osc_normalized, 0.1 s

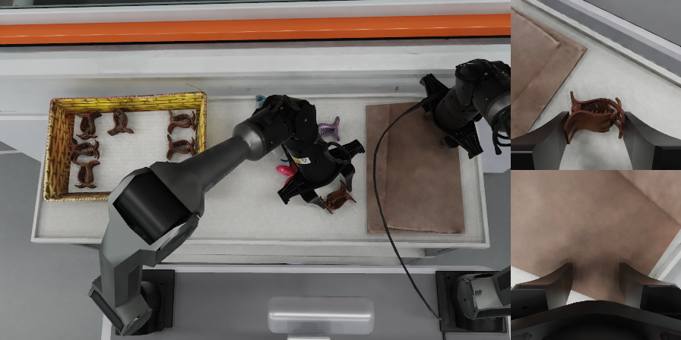R 310 -270 -60, 4 2 -100, 90 44 5, 51. L 186 -64 -39, -36 -33 -87, -51 85 -11, 50. Camera 3 0 846, 25 8 -96, -2 -100 -9

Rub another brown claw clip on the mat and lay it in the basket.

[0.000, 0.000, 0.000, 0.000, 0.000, 0.000, -0.16, -0.001, -0.001, -0.004, 0.000, 0.000, 0.000, 0.84]
